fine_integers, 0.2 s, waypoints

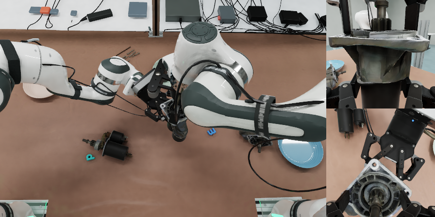R 335 -76 287, 2 5 -100, 95 -33 0, 87. L 340 -76 224, -70 -71 1, -71 70 1, 61. Camera -2 -4 951, 46 -3 -89, -1 -100 3
33543,-7579,28658,-25360,-18064,-669,8744,34025,-7642,22380,6242,-14712,6150,6143

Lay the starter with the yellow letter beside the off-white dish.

33543,-7579,32658,-25297,-18077,-685,8819,34138,-7704,22563,6243,-14781,6174,2150
